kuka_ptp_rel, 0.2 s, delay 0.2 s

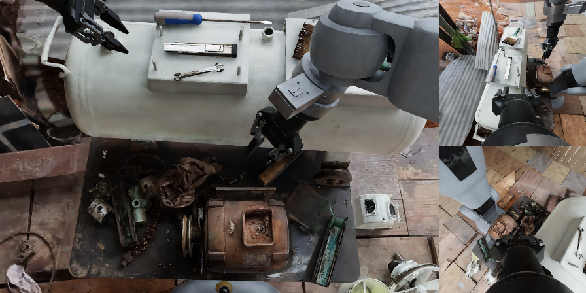R joints -110 -55 82 109 59 -8 -65, 336 -50 375, -18 35 -92, 80 59 7, 24. L joints 111 47 -75 -72 -65 21 80, 535 186 480, 5 -52 -86, -100 -7 -1, 42. Camera 102 17 1013, 38 0 -92, -1 -100 0

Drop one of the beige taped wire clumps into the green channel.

R: PTP_REL {A1 -0.15, A2 -4.91, A3 1.63, A4 3.62, A5 -5.71, A6 2.19, A7 1.85}
R: GRIP(24.7)
L: PTP_REL {A1 -9.58, A2 -5.66, A3 7.47, A4 -4.35, A5 0.51, A6 1.44, A7 0.71}
L: GRIP(42.9)
